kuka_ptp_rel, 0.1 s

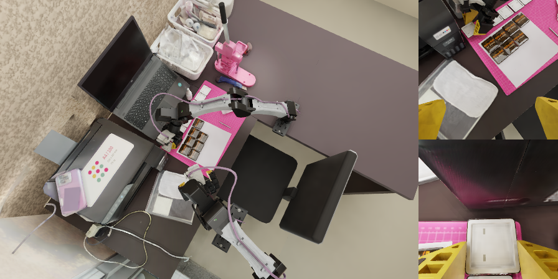R joints 34 156 137 -42 -35 -46, 456 115 36, 1 70 -71, 100 -1 1, 48. L joints -16 54 58 -57 12 15, 229 206 230, 51 -36 -78, -58 -82 0, 94. Camera 145 247 1147, 13 -22 -97, -87 -49 0

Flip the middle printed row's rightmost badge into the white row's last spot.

R: PTP_REL {A1 0.02, A2 -0.19, A3 -0.51, A4 0.39, A5 0.16, A6 -0.05}
R: GRIP(38.1)
L: GRIP(94.0)
